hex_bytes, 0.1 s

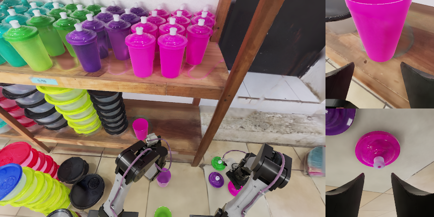R 486 972 251, 9 100 4, 87 -10 47, 49. L -79 814 446, -49 7 87, 87 2 49, 87. Camera 849, 2 75 66, 100 -3 0

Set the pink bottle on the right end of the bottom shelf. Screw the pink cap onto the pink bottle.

7F980F86980080080072A8047FC8B18098007FB000
